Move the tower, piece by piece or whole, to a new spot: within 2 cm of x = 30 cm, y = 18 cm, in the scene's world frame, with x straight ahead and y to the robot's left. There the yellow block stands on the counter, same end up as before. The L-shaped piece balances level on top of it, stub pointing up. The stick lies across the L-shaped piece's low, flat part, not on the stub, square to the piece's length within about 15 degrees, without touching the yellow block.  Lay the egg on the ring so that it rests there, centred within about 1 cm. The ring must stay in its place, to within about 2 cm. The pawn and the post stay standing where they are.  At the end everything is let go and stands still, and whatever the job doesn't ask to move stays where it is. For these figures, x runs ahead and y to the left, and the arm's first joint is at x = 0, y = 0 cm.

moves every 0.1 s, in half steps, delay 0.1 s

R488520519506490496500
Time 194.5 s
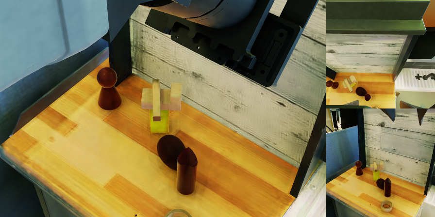C550 R516585338545566560580501440073

R477540540511480491500
R479542534509482491500
R469562537507476493500
R469566543507474493500
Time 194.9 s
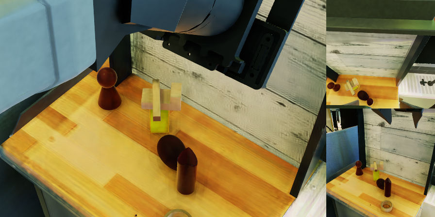C550 R514589342544561566583500444073

R464576545509470493500
R460582548508468495500
R462582547507468493500
R462584549507468493500
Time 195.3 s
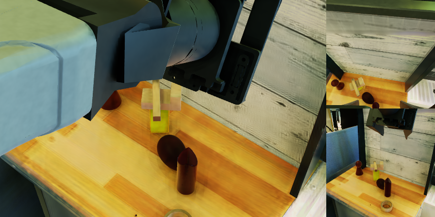C550 R509599348537557574589501455073

R469570539506474496500
R469578539504474498500
R465586541506472498500
R460596544506468498500
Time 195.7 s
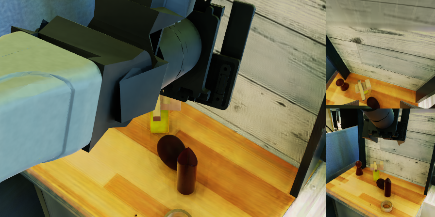C550 R505607354530551581594500465073

R455606540502466498500
R459598538502468498500
R463582535504470498500
R468566525504476498500
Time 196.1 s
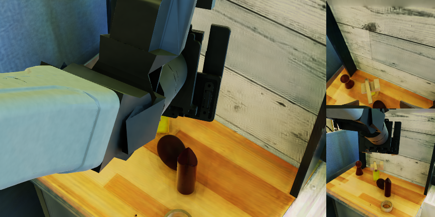C550 R500620360519550585597501478073

R476556522502480498500
R482552520498484498500
R483554515494486501500
R485552511492488501500
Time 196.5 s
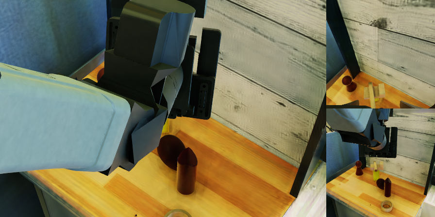C550 R499625364515547587599500483073

R487544511494488501500
R487534509494490501500
R489532507494490501500
R489532507492492501500
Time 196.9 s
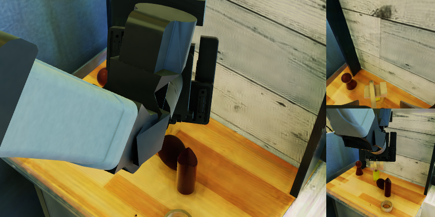C550 R499628365513549586599500485073

R491538507492492501500
R490538505490492503500
R490534501492494503500
R490528501492494501500
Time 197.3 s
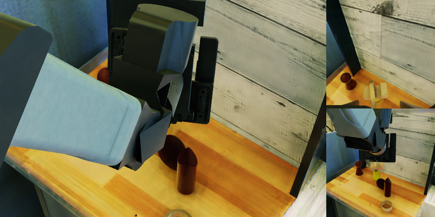C550 R499629366512550586599500486073

R488526499492494501500
R490526499494494501500
R490528497492494501500
R492524495494494502500
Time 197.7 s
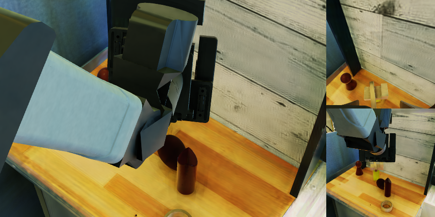C550 R499631366512551586599500487073

R492516497496496502500
R494508497
R496506496
R498504498
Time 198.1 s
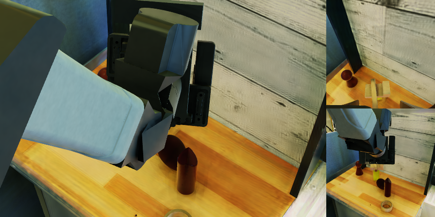C550 R498632366510551585599500488073

R498504496
R498504498
R500504496
R500504498
R500504496
R500504498
R500504498
R500504498
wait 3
R499516510496498500500
R498528522494496501500
R498524524494496499500
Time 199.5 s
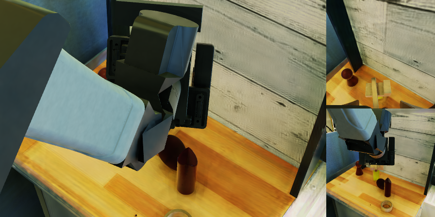C550 R497636366508555583599502489073

R503510532498496496500
R507496536501496494500
R509498535502496496500
R508500525
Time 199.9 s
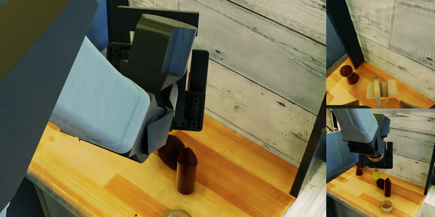C550 R496640370506557582600502492073

R508500521
R506498524502498496500
R506498528
R506494528502496496500
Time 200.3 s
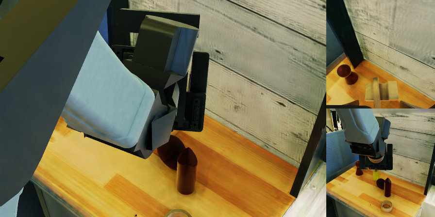C550 R496643371505559581600502493073

R508492525504498496500
R510492525504498496500
R508492519
R506490518
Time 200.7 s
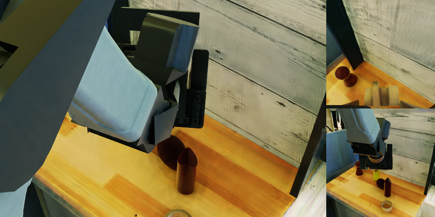C550 R497644372504559580600502493073

R505486516
R505486516504498496500
R507486515504498496500
R507486515
R505488512
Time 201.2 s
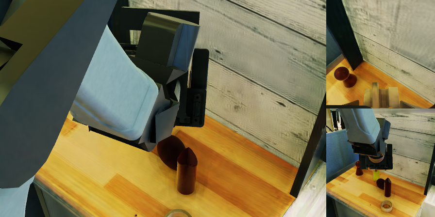C550 R497643374505558581600501494073

R502496506
hold
hold
hold
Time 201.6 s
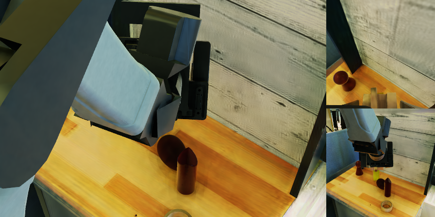C550 R498642375505558582600500494073

hold
R498502498498500500495
R498502498498500500495
R498502498498500500491
R500502498500502500491
R502502498500502500495
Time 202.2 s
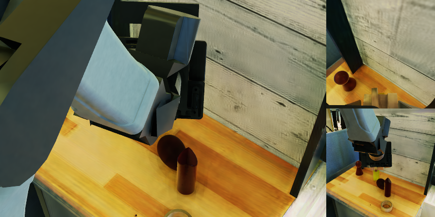C550 R497642375504558581600500495055

R502502498500502500491
R502502498500502500491
R502502498500502500491
R502502498500502500491
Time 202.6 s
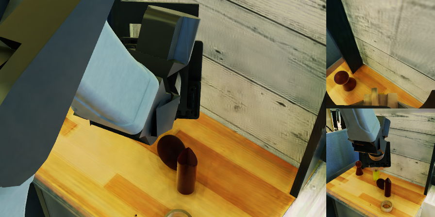C550 R497642375504558581600500495054

R502502498500502500495
R502502498500502500495
R499490494500502500495
R497478490502502500505
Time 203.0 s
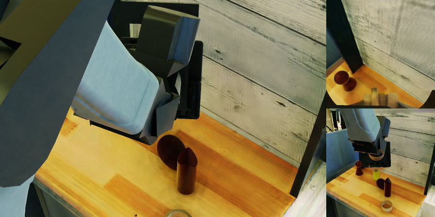C550 R497642375504558581600500495054

R489478469500506500500
R480476450500512500500
R470478430502516500500
R468480428506520499500
R474488428510522499500
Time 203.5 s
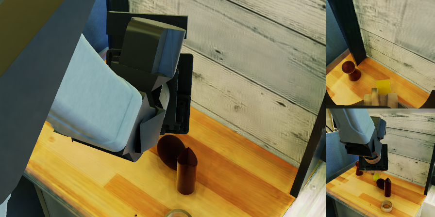C550 R492643364507561579600500491054

R480492435514524497500
R489496447516524497500
R494500456518524496500
R504486482520518496500
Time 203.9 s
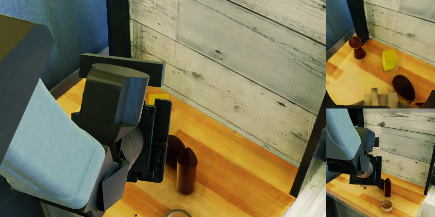C550 R487649351513563576598500483054

R509488491520516496500
R512490499520514496500
R510494497516512497500
R509508491510512499500
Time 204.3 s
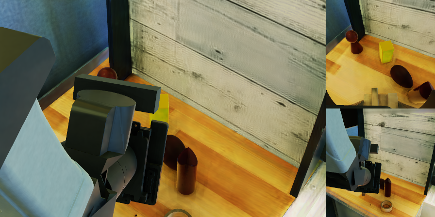C550 R487651348518560578597500477054

R511508493510512499500
R513508493510512499500
R512500497510510499500
R514496501510508497500
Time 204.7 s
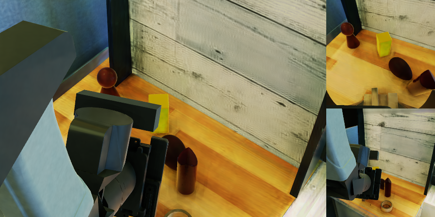C550 R487655345520561577597500475054

R514496505510506497500
R514502501508506499500
R514502499506506499500
R514498503508504499500
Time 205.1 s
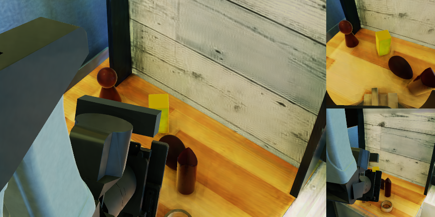C550 R487656346520560577597500475054

R513496509510502497500
R511494509508502497500
R509490507508502499500
R508492503
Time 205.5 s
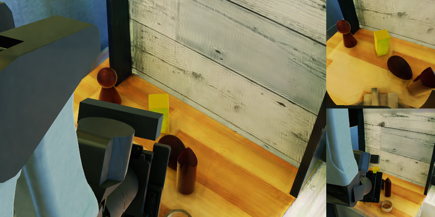C550 R488657346521559578597500474054

R508492503
R508490503
R508492501
R506492503
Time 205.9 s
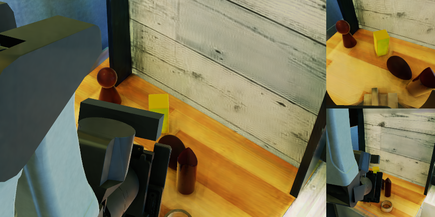C550 R489657346522558578596500473054

R504492502
R500496500
R500498498
hold
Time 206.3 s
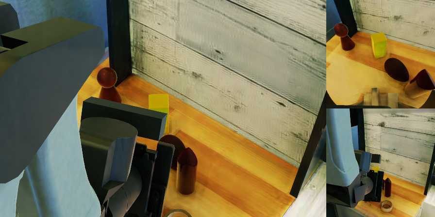C550 R489656347523557579596500473054

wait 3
R498500502
R498504502498500500500
R498504502
R498506502
R498506502
R498506502
R498506502
R498506502
R498504502
hold
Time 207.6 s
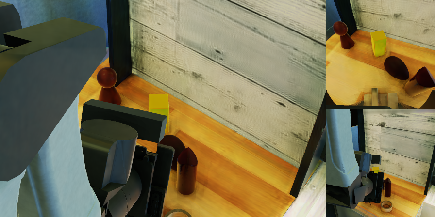C550 R489657346522558579596500472054

R502500504
R502500504
R502500504
hold
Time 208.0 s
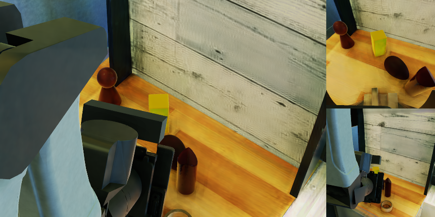C550 R489657346523557579596500472054

hold
hold
hold
hold
R500500498498500500521
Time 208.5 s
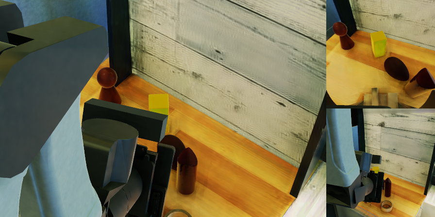C550 R489657347523557579596500472054

R500500498498500500521
R500500498498500500514
hold
R500502496
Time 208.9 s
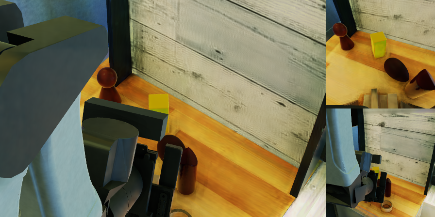C550 R489657347523557579596500472075

hold
hold
hold
hold
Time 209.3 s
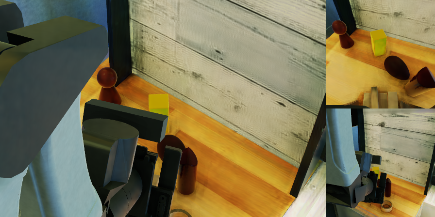C550 R489657346522558578596500472075

R500496502
R500496502
R500496502
R502496502
R502496502
R500496502
R500496502
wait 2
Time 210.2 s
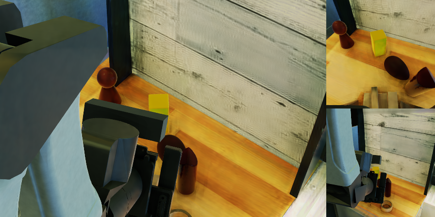C550 R489657347522558578596500472075

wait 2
R500484498506500499500
R500470496510500497500
R497462492512500497500
R495468486510500499500
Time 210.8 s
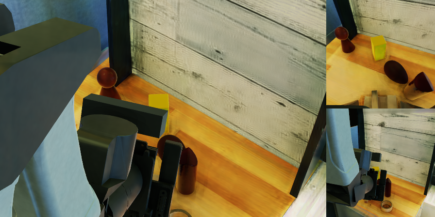C550 R490652348523553581596500472075

R492478481502498502500
R490484479
R489480485494492502482
R491482487492490503482
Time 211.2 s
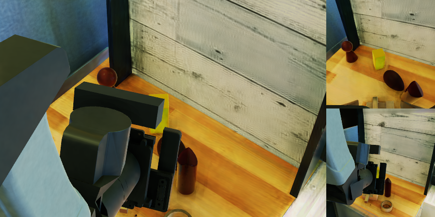C550 R490644349525547585596499472063

R491486485488488505493
R493484485486486505507
R495470492486484505500
R496458496486480505500
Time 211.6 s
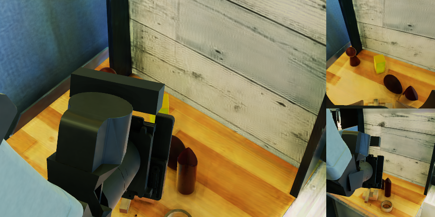C550 R490638348522548585597500475056

R504454520486476505500
R513458537484474505500
R514496551484472503500
R513532553486474503500
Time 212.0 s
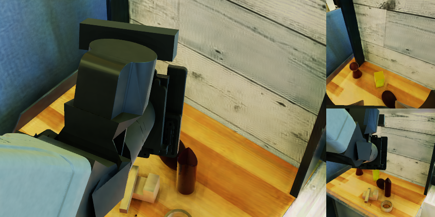C550 R494623357516545588599498483056

R506566546484476503500
R503562530486480503500
R507540532496482500500
R509526533502486500500
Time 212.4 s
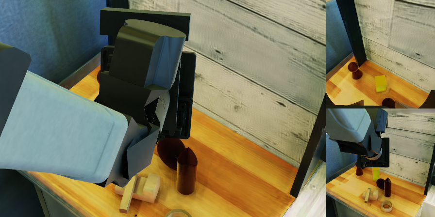C550 R495633362507553584600500491056

R511528533502486500500
R508530527500488500500
R508524525502490498500
R508516519502492498500
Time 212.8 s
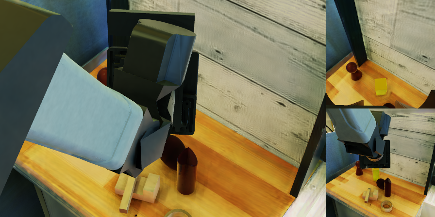C550 R495636365504554584600501495056

R506516518502492498500
R505520516502492500500
R503526516500492500500
R503530512500492500500
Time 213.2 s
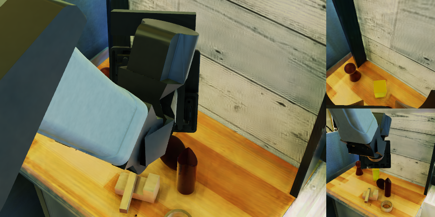C550 R496638366504555584600500496056

R503522512500492500500
R503514512502492500500
R503508512502494500500
R503510510502494500500
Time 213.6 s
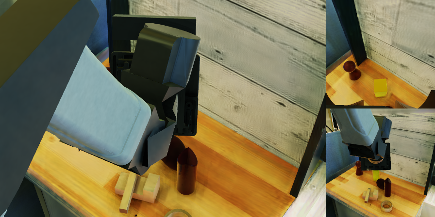C550 R496639367503555583600500496056

R503512508502494500500
R503512508502494500500
R502510506
R504504506
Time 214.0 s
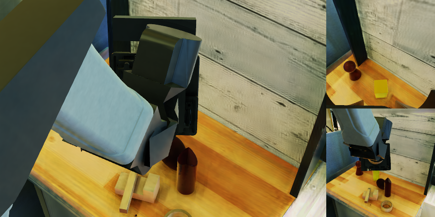C550 R496641367501556583600501498056

R504498504
R502498504
hold
hold
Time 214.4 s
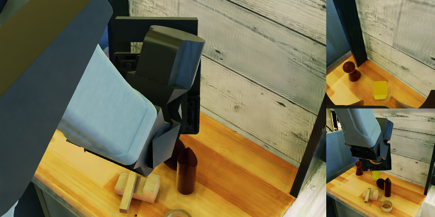C550 R496640368500554584600500499056

hold
hold
R499514512496498500500
R498524524496496500500
R496524522496494500500
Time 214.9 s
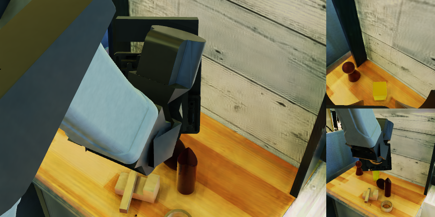C550 R497642370500555584600500500056

R492522519496494500500
R488518519498494500500
R488516523498494498500
R487512517498494498500
